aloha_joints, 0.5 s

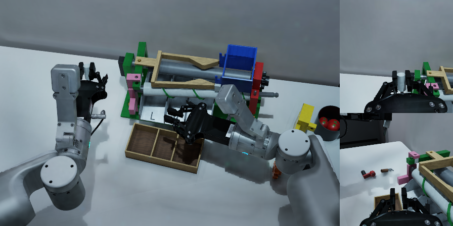R joints 56 11 -52 -35 41 -8 57, 601 58 134, 25 96 -14, 97 -25 0, 11. L joints -61 51 76 -104 -78 -4 56, 622 230 235, 98 11 -14, 12 -99 6, 14. Camera 103 -15 1043, 48 8 -87, 15 -99 0
[-1.069, 0.883, 1.333, -1.815, -1.365, -0.075, 0.985, 0.20, 0.983, 0.190, -0.908, -0.616, 0.714, -0.133, 0.993, 0.16]

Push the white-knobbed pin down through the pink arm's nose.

[-0.999, 0.625, 1.409, -1.534, -1.006, -0.341, 0.995, 0.00, 0.984, 0.190, -0.909, -0.617, 0.713, -0.132, 0.992, 0.15]
